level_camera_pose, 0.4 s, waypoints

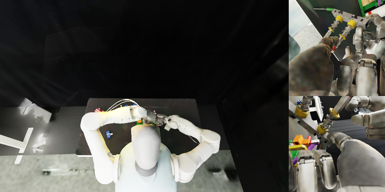R 68 1180 500, -96 -3 -28, 20 -76 -62, 7, tips -32 -89 196, -31 -105 199, -18 -76 102, 2 -77 94, 20 -85 82. L 73 1128 452, 2 100 -2, 90 -1 44, 27, tips -46 82 195, -45 116 196, -20 77 100, 0 79 94, 18 86 83. Camera 1366, 1 84 54, 100 -1 0
R517795375404497472520424438007t500500500i500500500m500500500r500500500l500500500 L518782363502600498590499544027t500500500i500500500m500500500r500500500l500500500

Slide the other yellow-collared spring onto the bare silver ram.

R514793375405500470521428434000i500501500 L504775384515599498568491573029i500499500
